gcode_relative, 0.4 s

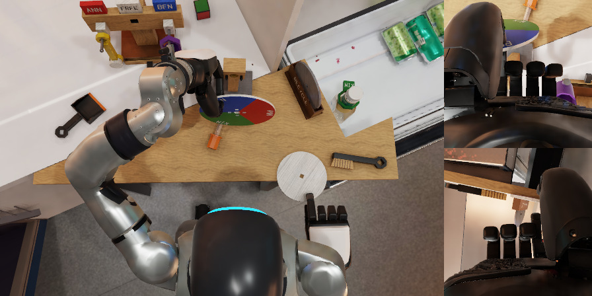R 105 -177 12, 74 45 -50, 50 14 86, 33, tips -65 75 186, -70 126 191, -56 85 122, -74 95 116, -93 101 109. L 307 28 165, -27 -51 -82, -96 10 26, 4, tips -23 -83 190, -25 -110 194, -29 -83 134, -49 -87 131, -70 -93 128. Camera 81 27 878, 18 0 -98, -1 -100 0

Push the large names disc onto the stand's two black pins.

T1 G91 G1 X0.0 Y0.0 Z0.0 A0.0 B0.0 C0.0 S31.2
T2 G91 G1 X5.7 Y2.4 Z-3.4 A2.7 B-2.8 C-2.3 S0.0
